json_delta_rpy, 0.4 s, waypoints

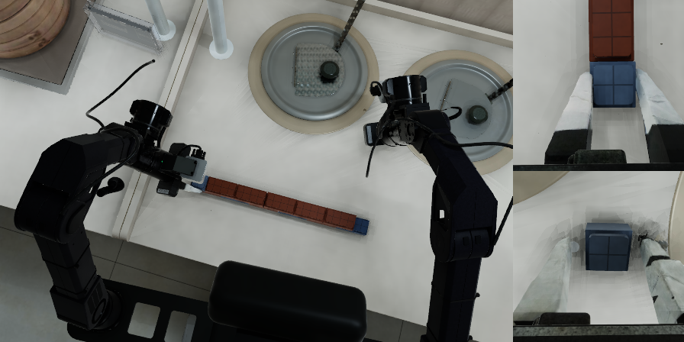R 474 -181 18, 26 9 -96, 32 -95 0, 49. L 283 185 37, -4 -64 -76, -100 6 -1, 31. Camera 121 28 967, 22 4 -97, 20 -98 0

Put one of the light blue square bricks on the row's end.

{"right": {"position": {"x": 0.3, "y": 0.1, "z": -0.2}}, "left": {"position": {"x": 0.4, "y": 0.9, "z": -5.2}, "rotation": {"roll": 0.1, "pitch": 0.3, "yaw": 0.1}, "grip": 0.19}}
